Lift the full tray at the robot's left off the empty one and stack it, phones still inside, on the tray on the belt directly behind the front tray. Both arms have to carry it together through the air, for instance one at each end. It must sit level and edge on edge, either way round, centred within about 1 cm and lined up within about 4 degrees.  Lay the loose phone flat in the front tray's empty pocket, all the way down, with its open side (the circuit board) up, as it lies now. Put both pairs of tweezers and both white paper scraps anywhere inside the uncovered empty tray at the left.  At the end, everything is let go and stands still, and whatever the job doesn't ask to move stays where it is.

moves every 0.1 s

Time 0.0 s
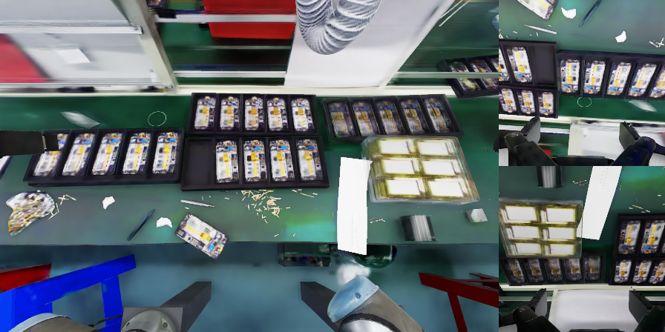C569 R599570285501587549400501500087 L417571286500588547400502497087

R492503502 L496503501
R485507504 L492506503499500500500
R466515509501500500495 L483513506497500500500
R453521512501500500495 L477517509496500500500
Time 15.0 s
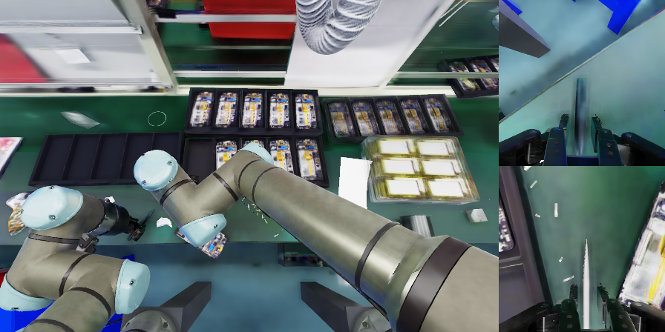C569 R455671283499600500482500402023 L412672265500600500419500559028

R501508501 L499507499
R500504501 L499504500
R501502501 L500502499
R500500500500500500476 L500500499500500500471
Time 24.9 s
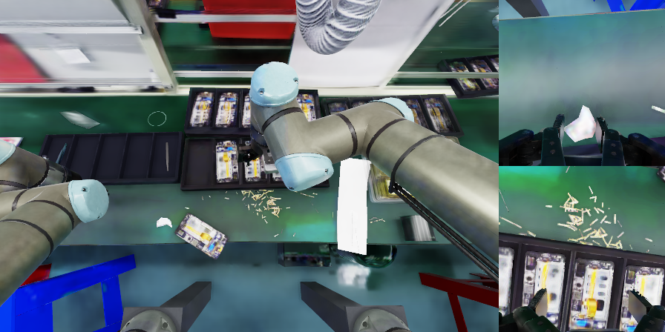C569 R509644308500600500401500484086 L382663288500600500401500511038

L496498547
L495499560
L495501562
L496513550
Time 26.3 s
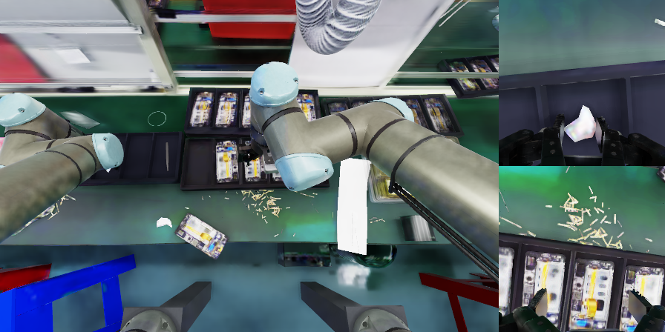C569 R509644308500600500401500484086 L379671315500600500401500511038

L500501500500500500510
L500493500500500500510
L500484500500500500507
L508468493500499500500
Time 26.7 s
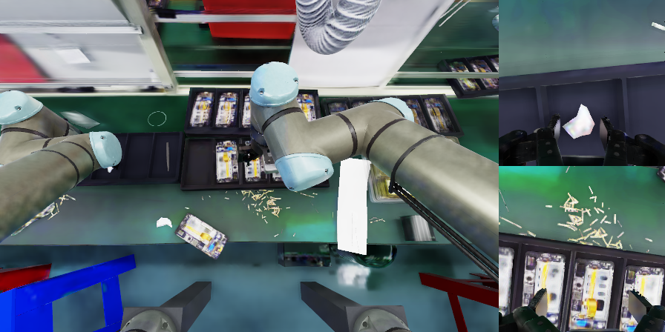C569 R509644308500600500401500484086 L380668314500600499401500511048

L515458487501498500500
L532464471501495500507
L542477461501494500506
L551491452500492500511
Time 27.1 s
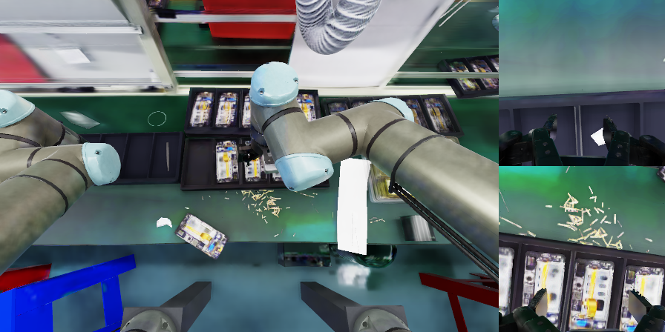C569 R509644308500600500401500484086 L392657303500600500400500505055

L551496453500493500505
L552499452500492500510
L552499453500493500505
L552498453501492500509
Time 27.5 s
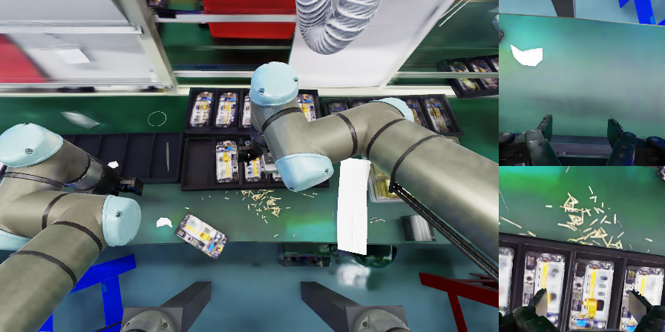C569 R509644308500600500401500484086 L411657285500600500400500495064

L551499453501493500505
L548503455501493500508
L544506458500494500500
L530510472500495500505
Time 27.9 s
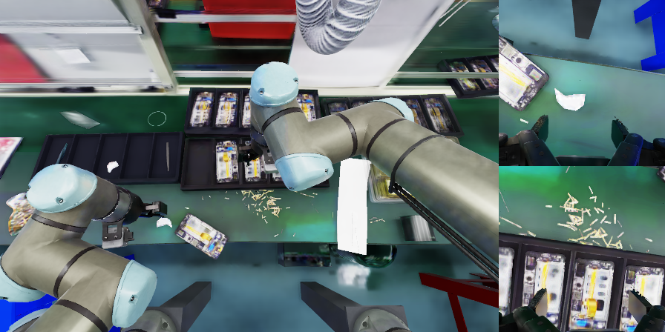C569 R509644308500600500401500484086 L428658269500600500401500486073

L518512484
L506509495
L503504498
hold
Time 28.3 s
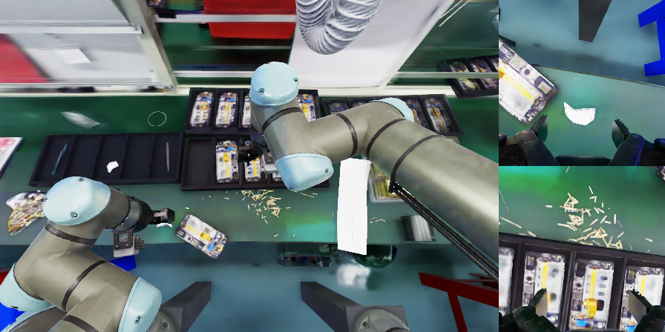C569 R509644308500600500401500484086 L431661267500600500401500485074

hold
L500506501500500500493
L500513501500500500493
L499526501500500500484
L499533501500500500491
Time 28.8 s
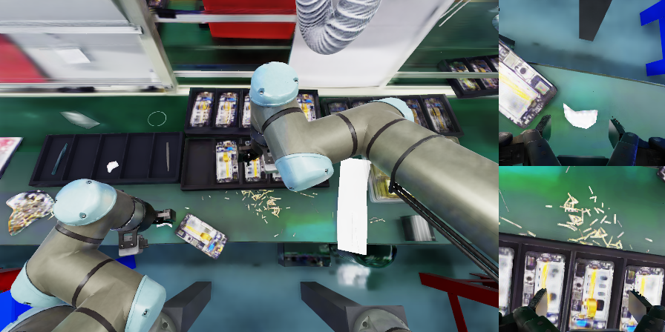C569 R509644308500600500401500484086 L431667267500600500401500485062

L499529501500500500491
L500520500
L500511500
L499508500
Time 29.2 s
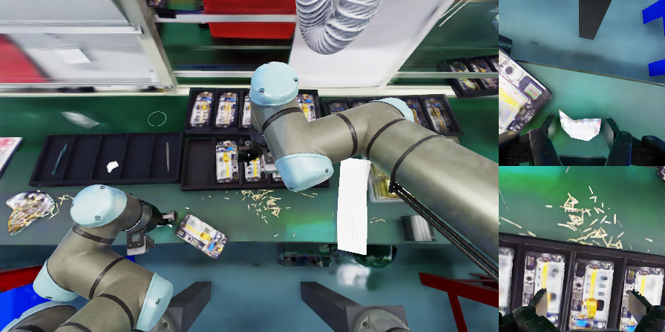C569 R509644308500600500401500484086 L431674267500600500401500485058

L500504500
hold
L500499500
L500497500
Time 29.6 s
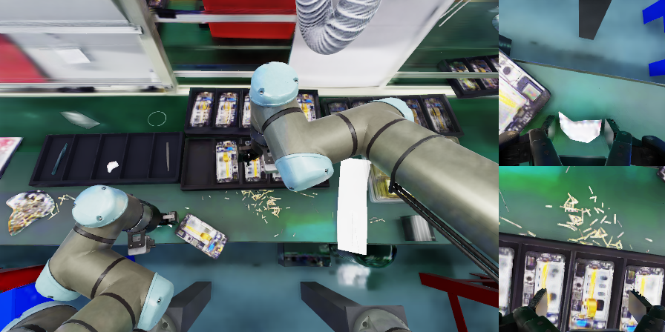C569 R509644308500600500401500484086 L431675267500600500401500485058

L500497500500500500481
L500498501500500500481
L500489501500500500481
L500478501500500500492
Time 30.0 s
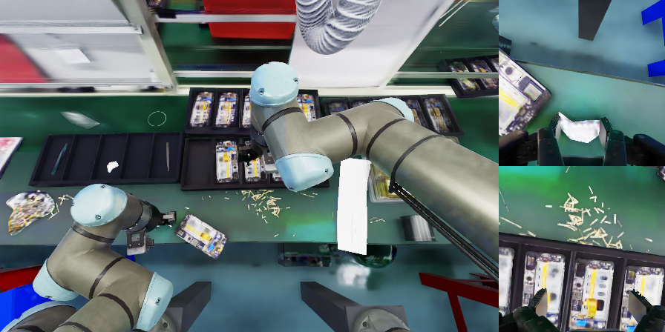C569 R509644308500600500401500484086 L431672267500600500401500485046

L500470501500500500460
L500471501500500500460
L500482500500500500460
L500492500
